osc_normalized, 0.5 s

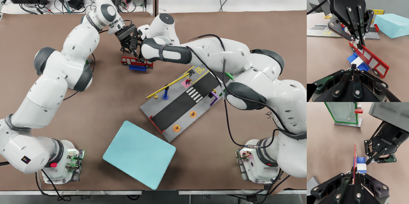R 521 111 125, 2 41 -91, 99 -13 -4, 4. L 582 140 78, -53 -49 -69, -67 74 0, 0. Camera -80 21 1045, 34 1 -94, 0 -100 -1

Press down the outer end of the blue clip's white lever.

[0.061, -0.375, 0.048, -0.005, 0.008, 0.211, 1.00, 0.000, -0.002, 0.001, 0.000, 0.000, 0.000, 0.99]
